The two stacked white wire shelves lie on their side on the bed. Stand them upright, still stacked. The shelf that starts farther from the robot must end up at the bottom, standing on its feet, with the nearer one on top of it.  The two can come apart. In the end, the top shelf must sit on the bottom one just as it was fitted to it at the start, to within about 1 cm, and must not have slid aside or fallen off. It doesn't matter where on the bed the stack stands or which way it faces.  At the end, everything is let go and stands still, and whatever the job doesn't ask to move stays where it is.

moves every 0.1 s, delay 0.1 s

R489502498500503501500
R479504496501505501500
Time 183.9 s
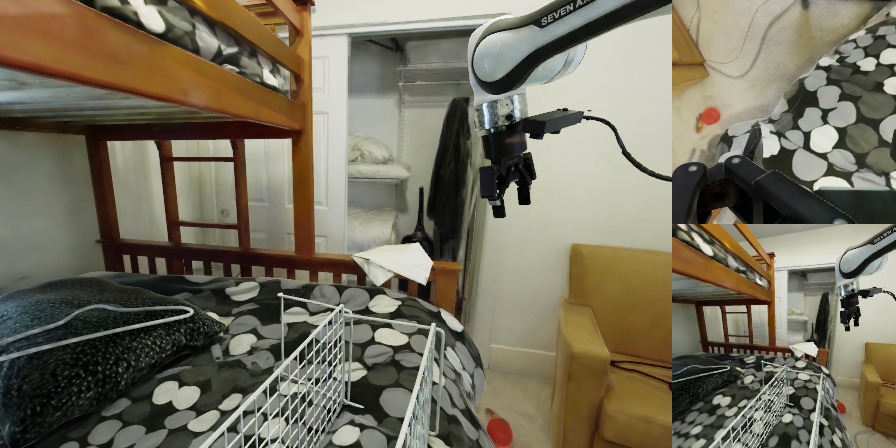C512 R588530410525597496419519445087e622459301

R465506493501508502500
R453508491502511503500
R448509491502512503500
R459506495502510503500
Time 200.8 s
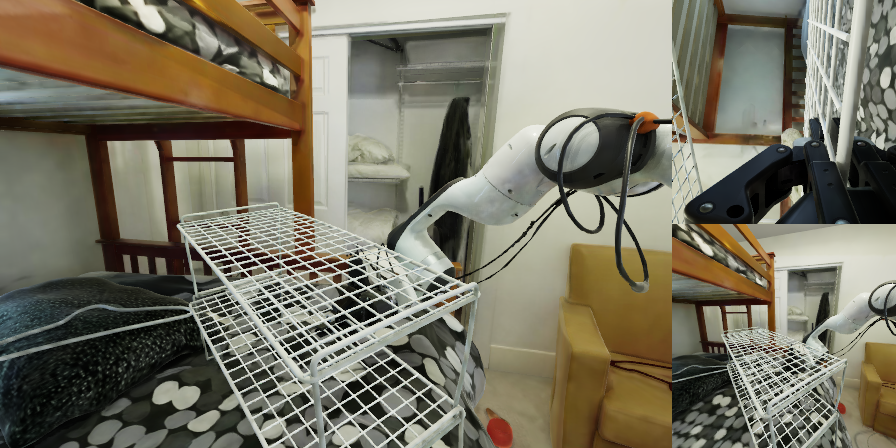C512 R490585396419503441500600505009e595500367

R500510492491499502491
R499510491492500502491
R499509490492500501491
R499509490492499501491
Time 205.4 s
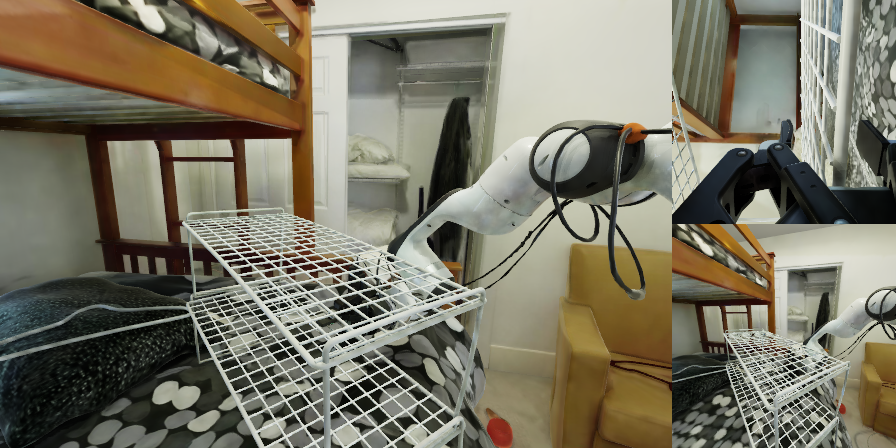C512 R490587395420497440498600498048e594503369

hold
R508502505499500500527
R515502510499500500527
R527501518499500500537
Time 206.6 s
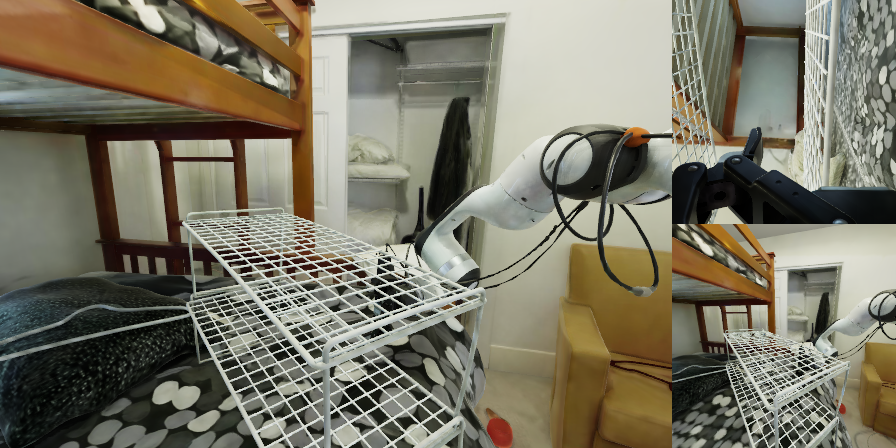C512 R508584409417497444496600500087e602504372

R524483512498495498500
R523482511498495498500
R517487505498495498500
R511491499498495497500
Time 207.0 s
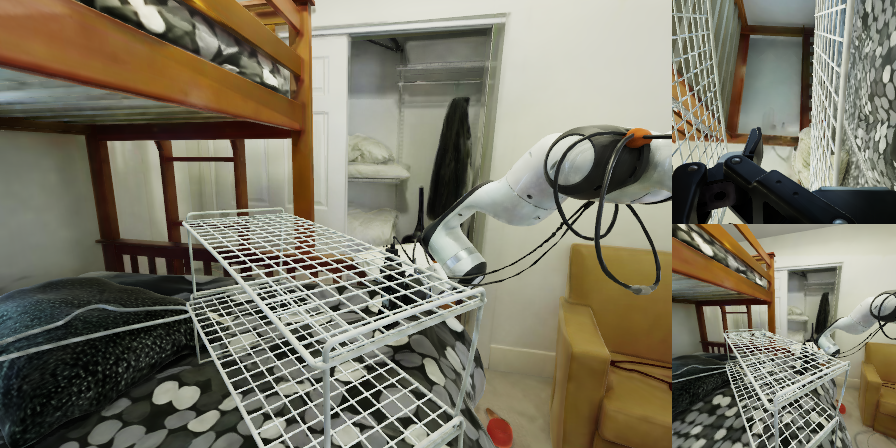C512 R513579414417496444495600499087e605504372

R508495495498495497500
R506497494498495497500
R506497494498496497500
R506497494498496497500
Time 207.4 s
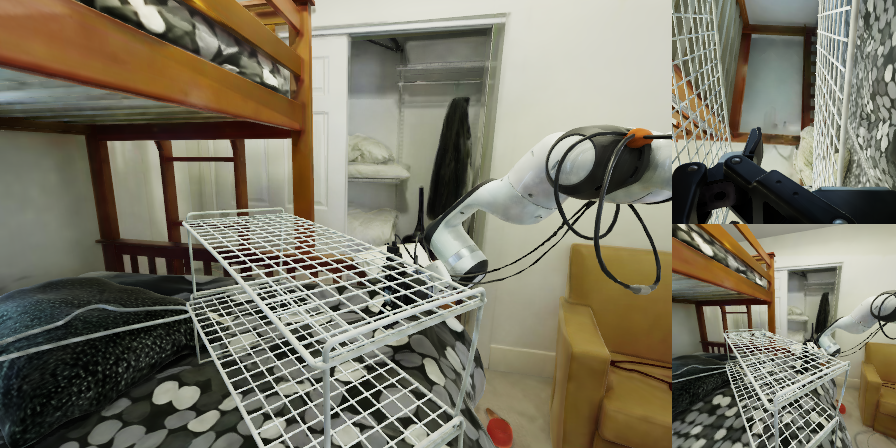C512 R514579414418496443495600499087e605504372

R505497496499497498500
R504497498
R503498500
R502499500
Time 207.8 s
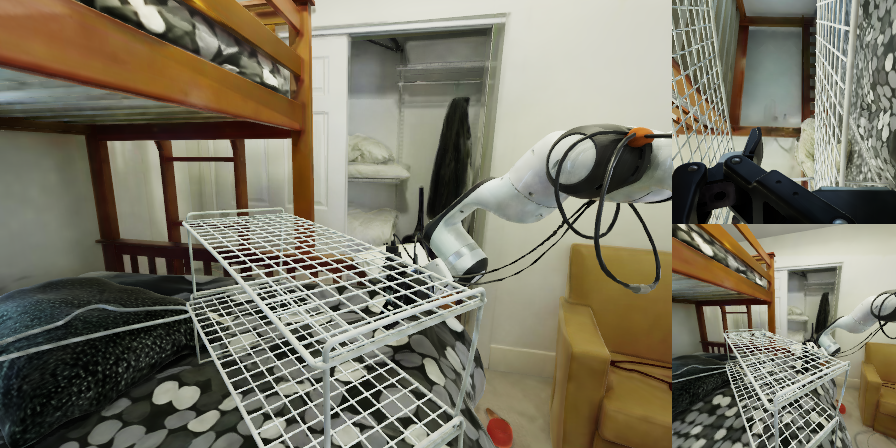C512 R515578413420497441498600498087e605503372

R501500500
hold
hold
hold
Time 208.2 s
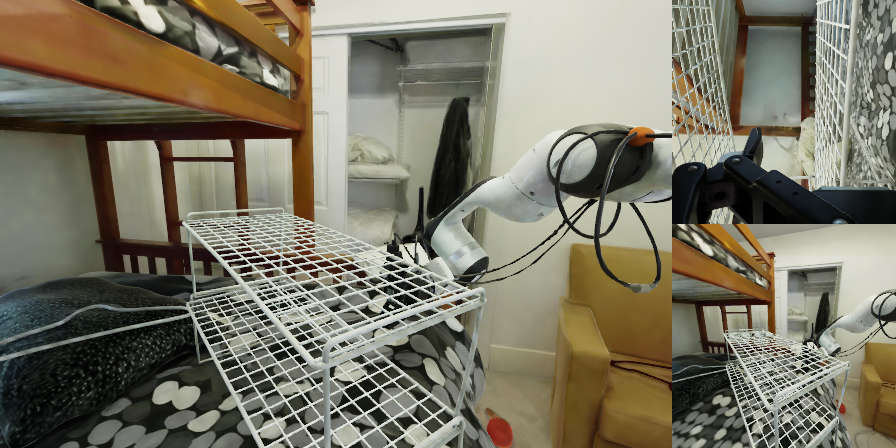C512 R516578413420497441498600498087e605503372

hold
hold
hold
hold
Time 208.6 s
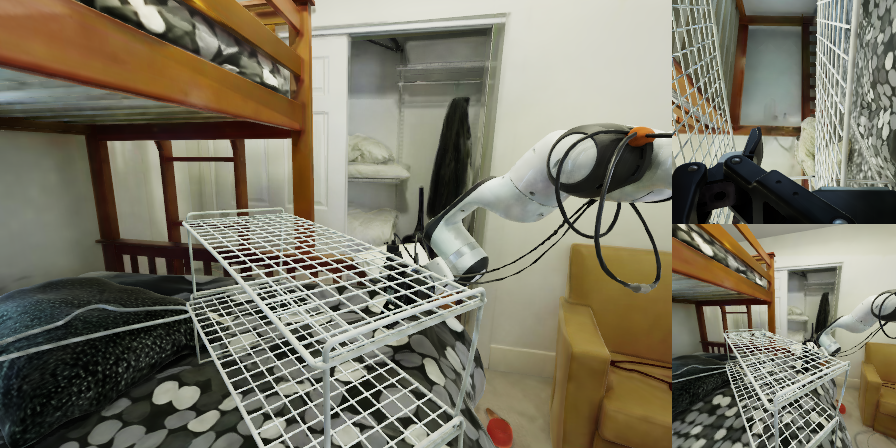C512 R515578413420497441498600498087e605503372

hold
hold
hold
hold
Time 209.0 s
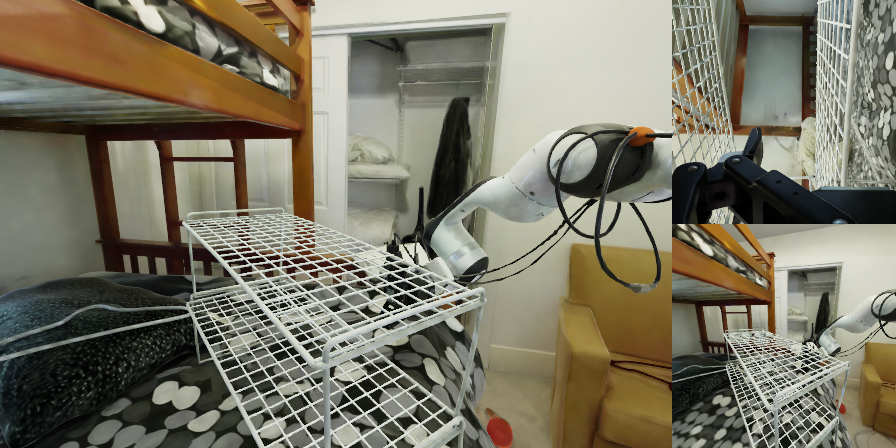C512 R515578413420497441498600498087e606503372

hold
hold
hold
hold
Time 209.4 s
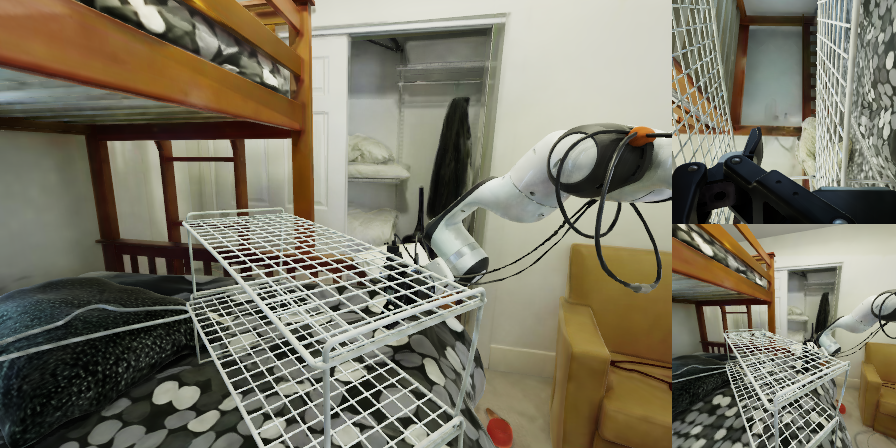C512 R516578413420497441498600497087e606503372

done
